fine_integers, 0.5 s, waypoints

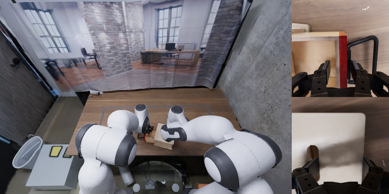R 411 -117 114, 1 0 -100, -28 -96 -1, 66. L 452 74 80, -2 -8 -100, 18 98 -8, 33. Camera -57 46 1089, 66 2 -75, -1 -100 -3
41099,-11684,11406,-31053,4410,-96,6562,45190,7411,7965,-2878,-31141,1231,3347

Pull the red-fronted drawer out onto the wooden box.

40921,-11897,11245,-31132,4416,17,2553,45662,8920,8606,-2758,-31285,554,29
